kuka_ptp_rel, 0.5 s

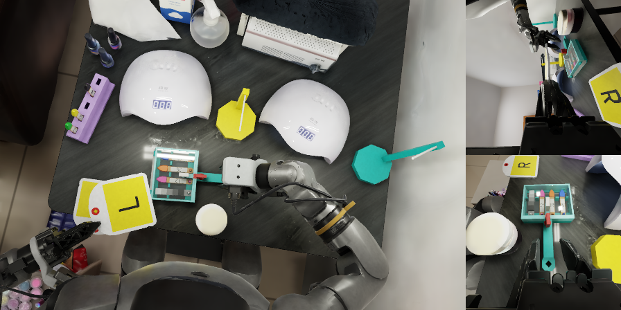R joints -38 -49 51 -11 22 22 52, 218 -29 49, -7 66 -75, 100 9 -1, 32. L joints 54 51 21 -7 96 -48 74, 85 190 117, 62 -79 -1, 6 6 -100, 3. Camera 146 30 859, 15 -9 -99, 17 -98 11

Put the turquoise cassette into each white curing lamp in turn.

R: PTP_REL {A1 0.39, A2 1.93, A3 1.64, A4 2.67, A5 -1.92, A6 -1.95, A7 -0.74}
R: GRIP(33.1)
L: GRIP(0.0)
